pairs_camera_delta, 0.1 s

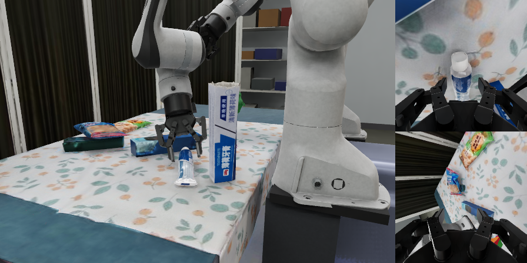R -20 -273 1015, -61 76 -21, 63 63 46, 63. L -32 60 759, 16 96 -23, 98 -18 -5, 60. Camera 282, -1 -97 -25

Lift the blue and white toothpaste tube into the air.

R: position x=+0 y=+0 z=+0 | L: position x=+0 y=+4 z=-1 rotation rx=-0.2 ry=-1.1 rz=+0.2 grip=-1
